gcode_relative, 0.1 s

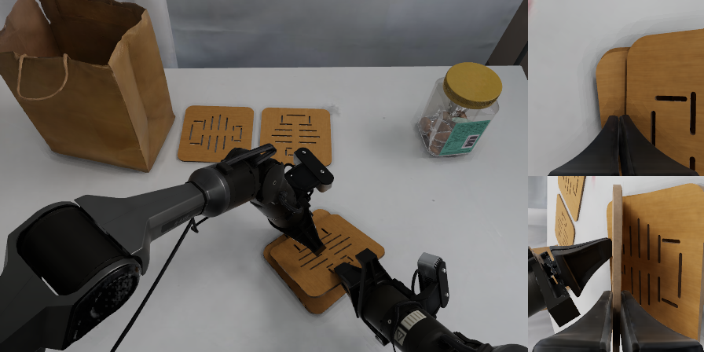R 249 -110 74, 73 47 -50, -42 -27 -86, 4. L 352 -50 24, 14 -34 -93, -82 -56 8, 0. Camera 5 0 721, 54 2 -84, 2 -100 -1

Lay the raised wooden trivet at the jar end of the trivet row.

T1 G91 G1 X-1.5 Y-1.3 Z6.7 A0.0 B0.0 C0.0 S0.0
T2 G91 G1 X2.4 Y2.7 Z6.3
